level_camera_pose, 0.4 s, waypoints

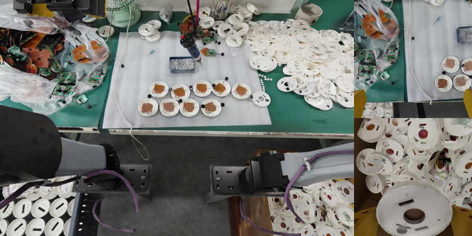R 518 609 59, -4 100 0, 24 1 -97, 64. L -212 246 369, 3 88 48, 100 -1 -4, 93. Camera 768, 0 89 45, 100 0 0
R629652265496600500524501403064 L447561342503588548600499496093

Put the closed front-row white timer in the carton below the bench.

R654674255499600500517501401051
